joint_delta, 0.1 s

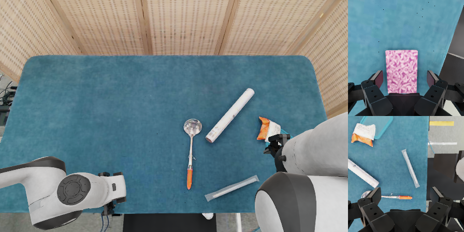R joints 1 -41 1 -153 0 112 44, 329 -243 322, 1 -1 -100, -100 -5 -1, 85. L joints -80 -32 104 -171 89 149 -34, 253 231 25, 0 0 -100, -96 -28 0, 76. Camera 243 -3 873, 37 2 -93, 6 -100 0

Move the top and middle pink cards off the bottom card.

L454489549518532497476501
